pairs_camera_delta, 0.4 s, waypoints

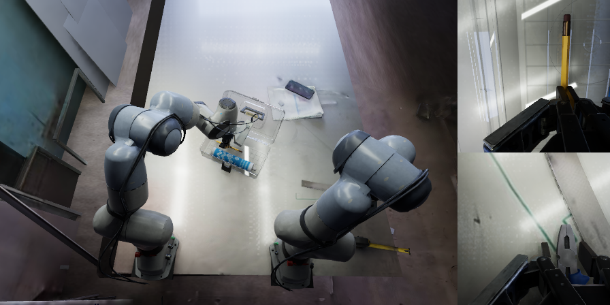R 499 210 1247, -30 26 92, 53 -75 39, 39. L -7 -40 1363, 0 46 89, -42 80 -42, 6. Camera 1214, 1 -46 -89

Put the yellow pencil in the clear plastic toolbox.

R: position x=+1 y=+4 z=+2 rotation rx=-0.6 ry=+0.5 rz=+0.4 grip=+1 | L: position x=-1 y=+1 z=-2 rotation rx=+0.0 ry=-0.1 rz=+0.5 grip=-6
